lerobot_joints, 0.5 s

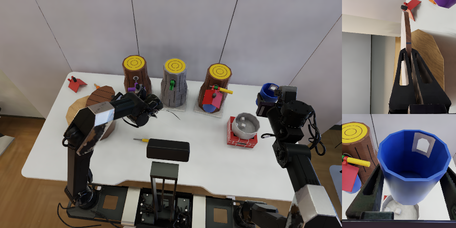R joints 0 72 -59 2 1 -1, 327 -322 306, 97 2 -24, 2 -100 1, 63. L joints -39 113 -86 56 74 -11, 350 253 178, 62 73 -27, 5 -39 -92, 6. Camera -154 -17 865, 55 4 -83, 10 -99 3
{"right_j1.pos": 0.5, "right_j2.pos": 71.6, "right_j3.pos": -59.1, "right_j4.pos": 1.8, "right_j5.pos": 1.0, "right_j6.pos": -0.9, "right_grip.pos": 65, "left_j1.pos": -39.4, "left_j2.pos": 112.9, "left_j3.pos": -85.9, "left_j4.pos": 56.4, "left_j5.pos": 73.7, "left_j6.pos": -10.8, "left_grip.pos": 6}

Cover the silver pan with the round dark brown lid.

{"right_j1.pos": 0.5, "right_j2.pos": 71.6, "right_j3.pos": -59.1, "right_j4.pos": 1.8, "right_j5.pos": 1.0, "right_j6.pos": -0.9, "right_grip.pos": 23, "left_j1.pos": -39.4, "left_j2.pos": 112.8, "left_j3.pos": -86.2, "left_j4.pos": 56.9, "left_j5.pos": 74.5, "left_j6.pos": -10.7, "left_grip.pos": 0}
